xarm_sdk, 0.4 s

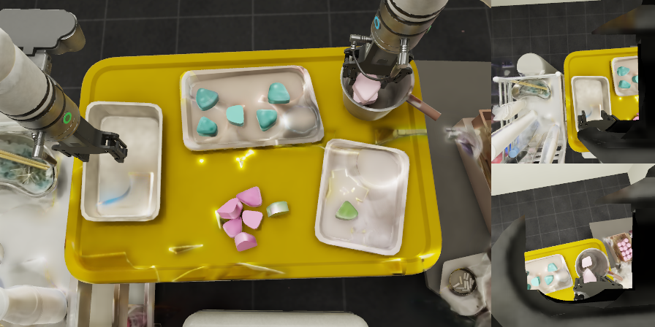R 456 -138 111, 8 1 -100, -14 -99 -2, 37. L 353 256 90, 0 0 -100, -4 -100 0, 47. Camera 164 4 700, 27 6 -96, 0 -100 -6
right.set_servo_cartesian([455.6, -138.3, 111.2, -179.1, -4.5, -7.9])
right.set_gripper_position(512)
left.set_servo_cartesian([352.5, 255.6, 89.6, -179.9, 0.2, -2.0])
left.set_gripper_position(644)

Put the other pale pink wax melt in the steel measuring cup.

right.set_servo_cartesian([478.2, -159.8, 82.3, -178.9, -5.7, -5.1])
right.set_gripper_position(0)
left.set_gripper_position(641)
